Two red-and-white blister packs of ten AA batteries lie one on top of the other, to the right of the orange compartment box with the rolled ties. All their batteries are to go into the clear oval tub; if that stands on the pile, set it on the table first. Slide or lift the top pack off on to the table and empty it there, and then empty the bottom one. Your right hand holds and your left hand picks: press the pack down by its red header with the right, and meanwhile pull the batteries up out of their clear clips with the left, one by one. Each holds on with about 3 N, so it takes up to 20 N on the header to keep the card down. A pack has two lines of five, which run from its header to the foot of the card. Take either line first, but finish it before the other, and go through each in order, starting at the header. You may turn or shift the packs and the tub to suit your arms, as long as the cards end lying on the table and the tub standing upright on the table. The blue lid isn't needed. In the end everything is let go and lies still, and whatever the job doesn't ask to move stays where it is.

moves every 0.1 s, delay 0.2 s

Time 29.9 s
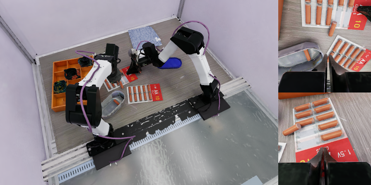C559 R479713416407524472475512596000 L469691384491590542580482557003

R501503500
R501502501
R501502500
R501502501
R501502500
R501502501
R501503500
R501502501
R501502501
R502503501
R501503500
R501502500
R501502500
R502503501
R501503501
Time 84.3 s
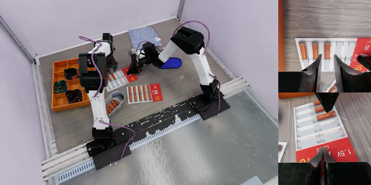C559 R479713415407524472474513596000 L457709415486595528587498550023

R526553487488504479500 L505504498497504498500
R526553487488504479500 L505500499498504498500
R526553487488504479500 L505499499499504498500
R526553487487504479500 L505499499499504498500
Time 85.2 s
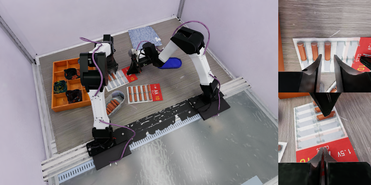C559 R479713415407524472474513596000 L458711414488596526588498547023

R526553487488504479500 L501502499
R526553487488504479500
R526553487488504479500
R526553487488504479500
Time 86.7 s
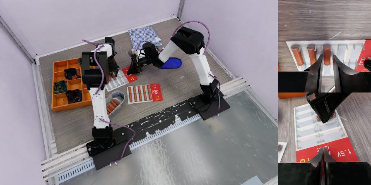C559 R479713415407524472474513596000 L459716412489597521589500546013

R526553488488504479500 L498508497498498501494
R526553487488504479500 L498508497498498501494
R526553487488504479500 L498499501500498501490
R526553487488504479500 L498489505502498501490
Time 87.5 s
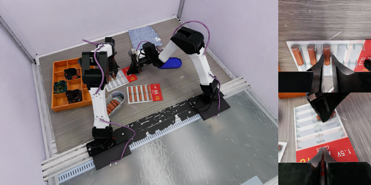C559 R479713415407524472474513596000 L459716412489597520589500546013

R526553487488504479500 L507429455517489498490
R526553488488504480500 L507440464514491498490
R526553488488504480500 L507448465515489498490
R525553488488504480500 L505468465510489498490
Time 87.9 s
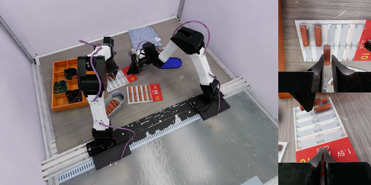C559 R479713415407524472474513596000 L461701401489595529586494551013

R525553487488504480500 L505479454507488498490
R525553487488504480500 L505479455507488498490
R525553487488504480500 L504481457507488498490
R525553487488504480500 L504487454505488498490
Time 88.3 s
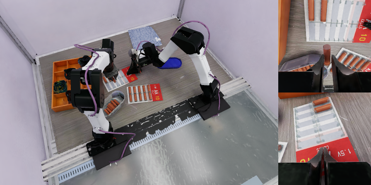C559 R479713415407524472474513596000 L463695390489593534581489557013

R525553487488504480500 L504493452503488498490
R525553488488504480500 L504496451502487498490
R525553488488504480500 L503498452502487498490
R525553488488504480500 L501512461496489500490
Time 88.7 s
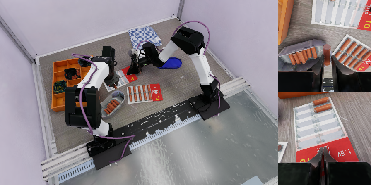C559 R479713415407524472474513596000 L465693376488593536576485563013

R525553487488504480500 L499526469491491502490
R525553487488504480500 L497539482485493503490
R525553487488504480500 L496547489482495504490
R525553488488504480500 L496535496487496504490
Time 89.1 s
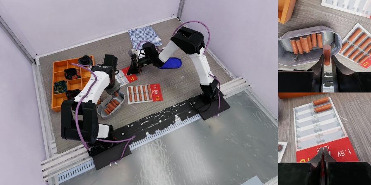C559 R479713415407524472474513596000 L467698366486595528572490569013

R525553487488504480500 L496521501494497503490
R525553487488504480500 L497506504501498502514
R525553487488504480500 L497499504503498502510
R525553488488504480500 L496498503503498502509
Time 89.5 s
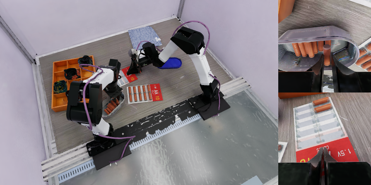C559 R479713415407524472474513596000 L467708364484598513571502570013

R525553488488504480500 L496498502503498502500
R525553487488504480500 L496498502503498502500
R525553487488504480500 L496498502503498502500
R525553487488504480500 L497480503510498500500
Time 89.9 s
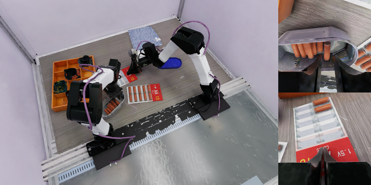C559 R479713415407524472474513596000 L466708365484598514571502570023

R525553487488504480500 L497462503517498498500
R525553487488504480500 L494451517520502498500
R525553487488504480500 L489449529518505499500
R525553488488504480500 L486464537511508502500
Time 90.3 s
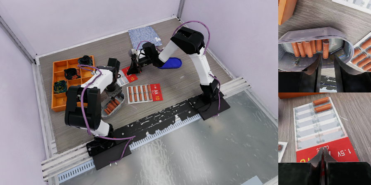C559 R479713415407524472474513596000 L466700367485595528570491571023

R525553488488504480500 L485473543508510503500
R525553487488504480500 L487490543503512502500
R525553487488504480500 L488500546501513502500
R525553487488504480500 L489507549499513501500
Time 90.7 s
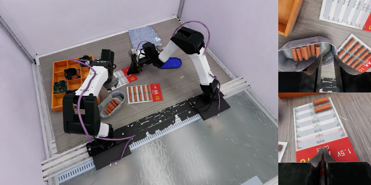C559 R479713415407524472474513596000 L461692377483592536573487567023

R525553488488504480500 L491511550499514501500
R525553487488504480500 L491511550500514500500
R525553487488504480500 L491511550500514500500
R525553487488504480500 L491512549500513500500
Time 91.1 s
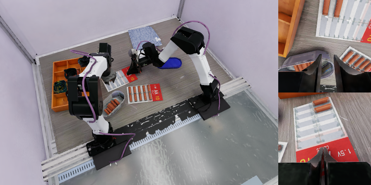C559 R479713415407524472474513596000 L458698389484594532579493561023

R525553487488504480500 L491512547500512500500
R525553487488504480500 L494507536501510500500
R525553487488504480500 L494505531501509499500
R525553488488504480500 L495503528501509499500
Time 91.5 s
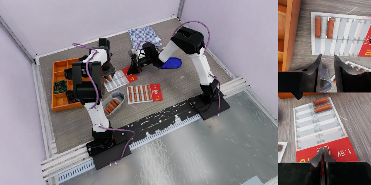C559 R479713415407524472474513596000 L454704402485595529584497555023

R525553488488504480500 L495503528501508499500
R525553488488504480500 L495504524500507499500
R525553487488504480500 L497502516500506499500
R525553487488504480500 L498502510500505498500
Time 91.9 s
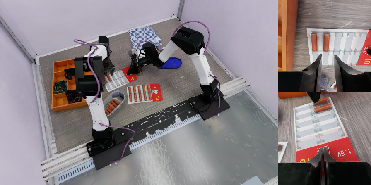C559 R479713415407524472474513596000 L453707408485595529586498551023

R525553487488504480500 L500502505499504498500
R525553487488504480500 L500504503498503497500
R525553488488504480500 L500506503498503497500
R525553487488504480500 L500507502498503497500
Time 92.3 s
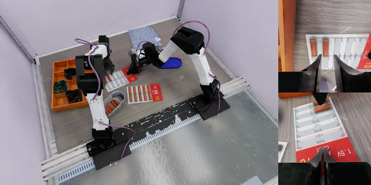C559 R479713415407524472474513596000 L452708410485595528587499549023

R525553488488504480500 L500506502498503497500
R525553487488504480500 L500503503499503497500
R525553487488504480500 L501501503499503498500
R525553487488504480500 L500498504500503498500
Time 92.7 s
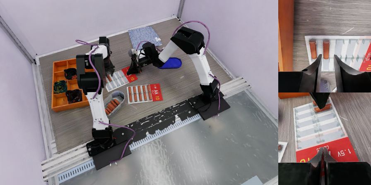C559 R479713415407524472474513596000 L452711409486596525587500549023

R525553487488504480500 L500497504501502498500
R525553488488504480500 L500496504501502498500
R525553488488504480500 L500496504501502498500
R525553488488504480500 L500496504501502498500
R525553487488504480500 L500498503
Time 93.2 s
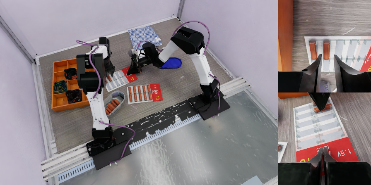C559 R479713415407524472474513596000 L452711409486596525588500548023

R525553487488504480500
R525553487488504480500 L501501498
R525553487488504480500 L501501498
R525553487488504480500
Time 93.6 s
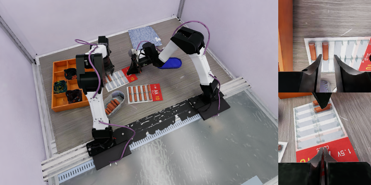C559 R479713415407524472474513596000 L452711410488596526588498547023

R525553487488504480500
R525553488488504480500
R525553488488504480500
R525553488488504480500 L500508496498499500500
R525553487488504480500 L499515493496498500500
R525553487488504480500 L499521492494498500500
R525553487488504480500 L499524491493498499500
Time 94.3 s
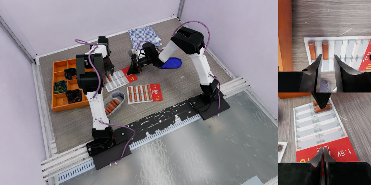C559 R479713415407524472474513596000 L452711410488596525588498547023

R525553487488504480500 L499520493495498500500
R525553487488504480500 L499515495497498500500
R525553487488504480500 L499509497499498500484
R525553488488504480500 L499508497499498500484
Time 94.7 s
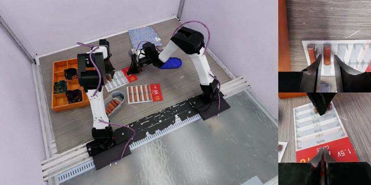C559 R479713415407524472474513596000 L452716408489597520588500547023

R525553488488504480500 L498508496498498501489
R525553487488504480500 L499509496498498501494
R525553487488504480500 L499508496498498501494
R525553487488504480500 L499508496498498501494
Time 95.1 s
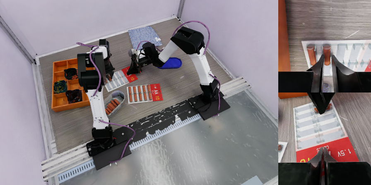C559 R479713415407524472474513596000 L453716409489597520588500547013

R525553488488504480500 L498499500500498501490
R525553487488504480500 L498489504502498501490
R525553487488504480500 L498477506505498501490
R525553487488504480500 L498466507508498501490
R525553488488504480500 L502453491511496500490
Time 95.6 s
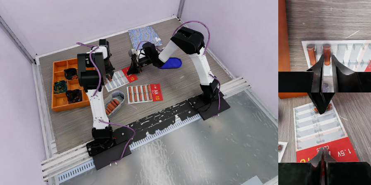C559 R479713415407524472474513596000 L453716409489597520588500548013

R525553488488504480500 L507440474514493500490
R525553488488504480500 L511430457517490499490
R525553488488504480500 L515428448518489498490
R525553488488504480500 L515443454516489498490
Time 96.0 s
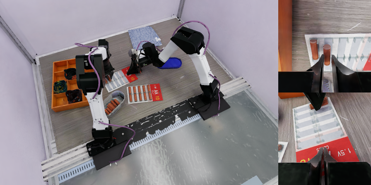C559 R480713415407524471474513596000 L453708401488596525585497552013

R525553488488504480500 L516461457512490498490
R524553487488504480500 L515479457506490498490
R525553487488504480500 L513489454503490498490
R525553487488504480500 L512491453502490498490
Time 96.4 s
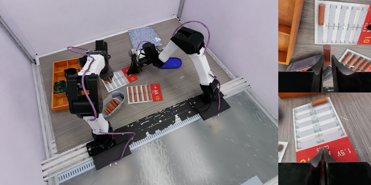C559 R480713415407524471474513596000 L457694388487592537580488558013

R525553488488504480500 L512491453503490498490
R525553487488504480500 L512491454503490497490
R525553487488504480500 L511494453503490497490
R525553487488504480500 L508509460497491499490
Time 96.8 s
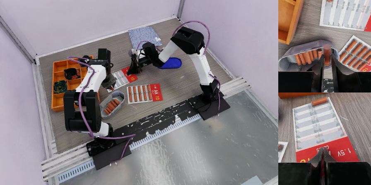C559 R480713415407524471474513596000 L461693373487592536575485564013

R525553488488504480500 L506524468491493501490
R525553488488504480500 L502538482485495503490
R525553487488504480500 L500545490482497504490
R525553487488504480500 L499534497486498503490
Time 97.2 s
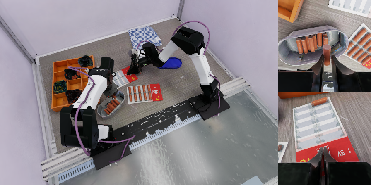C559 R480713415407524471474513596000 L464699363486595528571490570013

R525553487488504480500 L499519502494499502490
R525553488488504480500 L500504505501499502514
R525553487488504480500 L500497507504499501510
R525553487488504480500 L500496505504499501509
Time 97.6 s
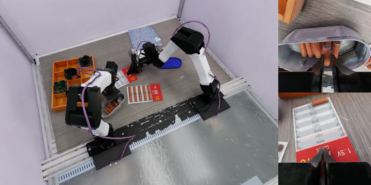C559 R480713415407524471474513596000 L464709361484598512570503571013

R524553487488504480500 L499496504503500501500
R525553487488504480500 L499496504503500501500
R525553488488504480500 L499496504503500501500
R525553488488504480500 L499478505511500500500
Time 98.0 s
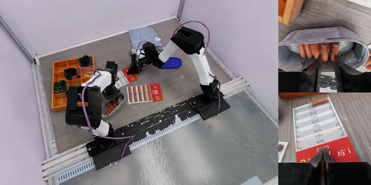C559 R480713415407524471474513596000 L464709361483598513570502572023

R525553488488504480500 L499460505518500499500
R525553487488504480500 L493448519522503499500
R524553487488504480500 L487448529519505501500
R524553487488504480500 L482463537512508503500
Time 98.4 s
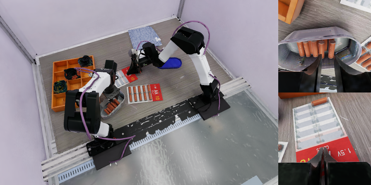C559 R480713415407524471474513596000 L464700364485595528570490571023

R525553487488504480500 L480474542508510503500
R525553488488504480500 L482491541503512503500
R525553488488504480500 L484500544501513502500
R525553488488504480500 L487507548499514501500
